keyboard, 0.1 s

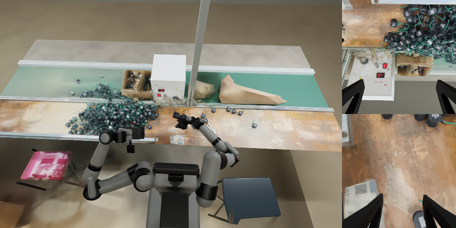R 42 1221 647, -60 78 17, 27 -1 96, 49. L -223 980 471, 3 83 56, -100 1 4, 89. Camera 1326, -1 86 52, 100 1 0

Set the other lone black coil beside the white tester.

R> a5
